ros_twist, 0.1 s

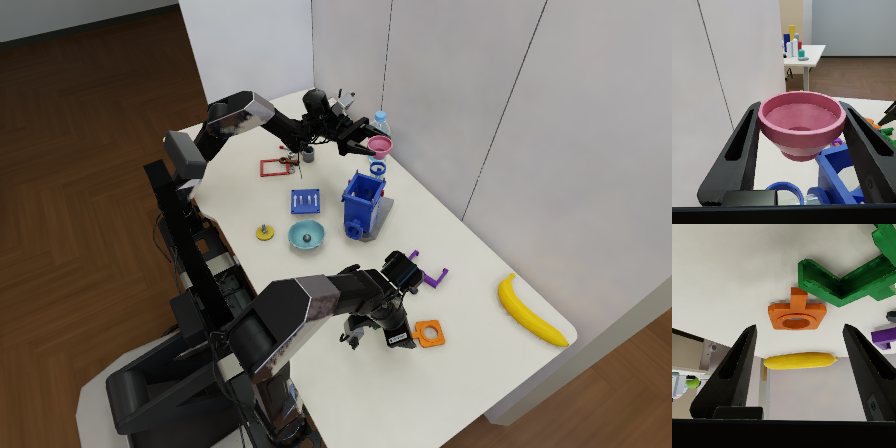R 304 -338 51, 46 -20 -86, 39 92 0, 70. L 456 6 238, 30 -94 17, -95 -31 -4, 59. Camera -15 -563 831, 34 54 -77, 85 -53 0

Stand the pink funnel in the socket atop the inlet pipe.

right_twist: {linear: {x: 0.000, y: 0.000, z: 0.000}, angular: {x: 0.00, y: 0.00, z: 0.00}}
right_gripper: {position: 0.070}
left_twist: {linear: {x: 0.025, y: 0.027, z: -0.056}, angular: {x: -0.05, y: 0.06, z: 0.00}}
left_gripper: {position: 0.019}
